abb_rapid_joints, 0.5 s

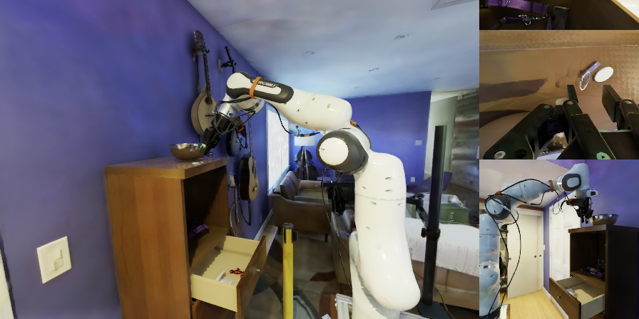R joints 8 1 -26 -73 28 92 -23, 601 -62 646, 42 36 -83, -24 93 29, 31. Camera 121 604 702, 43 -90 -12, -90 -42 -4
MoveAbsJ [8.2,1.0,-26.3,-72.9,28.1,91.8,-23.2], vmax, fine, tool0;
g_MoveTo 30.9;

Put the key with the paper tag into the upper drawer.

MoveAbsJ [9.4,0.6,-25.9,-76.3,27.7,95.2,-22.8], vmax, fine, tool0;
g_MoveTo 31.3;
